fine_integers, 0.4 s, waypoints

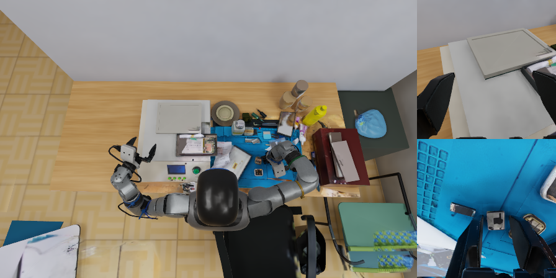R 202 -258 13, 0 1 -100, -32 95 1, 27. L 233 278 228, 89 -35 -28, -36 -93 3, 82. Camera -11 41 1025, 31 -1 -95, -1 -100 1
20222,-25791,1287,5150,-30958,-147,2749,23349,27831,22762,22998,-3940,17142,8180

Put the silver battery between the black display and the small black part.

20281,-25914,1662,5069,-30916,68,2722,23348,27840,22775,22997,-3938,17150,8180
